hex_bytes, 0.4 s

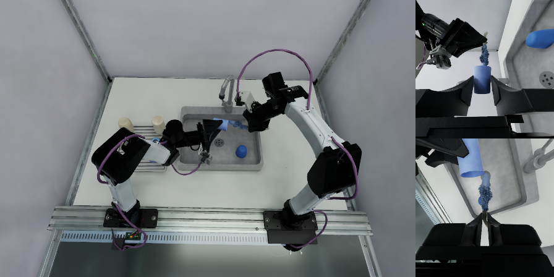R 172 741 479, -54 83 16, 38 7 92, 11. L 52 743 488, 99 0 17, 0 100 -1, 42. Camera 931, 1 86 50, 100 -1 0

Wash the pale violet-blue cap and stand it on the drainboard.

7FB8088017FE805808FFF8047FF8007F67FE7F6FFF
